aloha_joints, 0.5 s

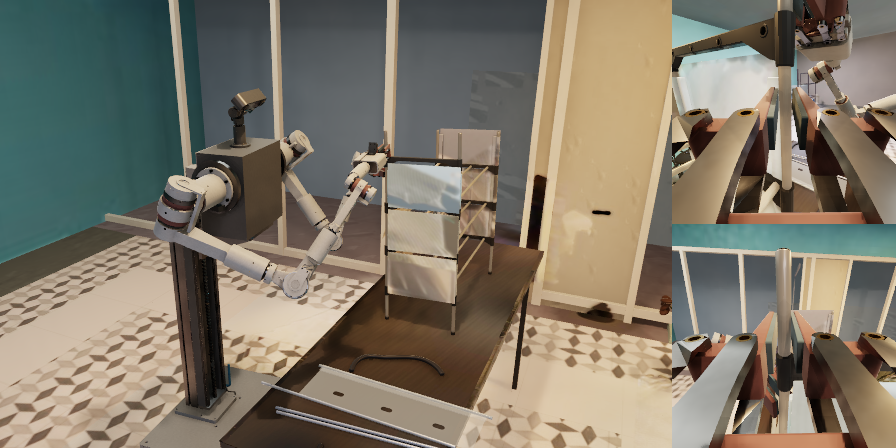R joints 156 -100 -125 -81 83 47 -31, 423 245 666, 7 99 12, 100 -8 6, 12. L joints 51 93 -118 -124 -82 99 26, 422 268 569, 42 -90 14, -90 -43 -5, 13. Camera 944 -1679 1114, -32 88 -34, 94 34 0
[0.888, 1.631, -2.065, -2.160, -1.427, 1.736, 0.462, 0.16, 2.730, -1.749, -2.173, -1.417, 1.456, 0.818, -0.538, 0.15]

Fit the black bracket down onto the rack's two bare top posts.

[0.888, 1.631, -2.065, -2.160, -1.427, 1.736, 0.462, 0.00, 2.689, -1.769, -2.145, -1.416, 1.441, 0.835, -0.572, 0.00]
